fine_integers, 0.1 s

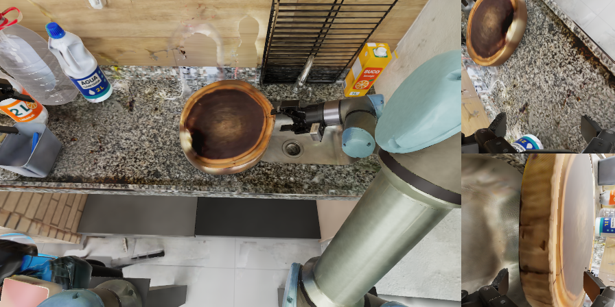R 587 -142 45, 22 82 -53, 13 51 85, 87. L 425 514 272, 39 -40 -83, -63 54 -56, 87. Camera 87 -6 745, 46 2 -89, 3 -100 -1
58688,-14240,4529,3377,26190,14479,8747,42502,51448,27216,-11607,25720,-8145,8700

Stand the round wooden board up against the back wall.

58967,-13169,3906,3385,26162,14554,8749,42491,51456,27218,-11605,25730,-8146,8759
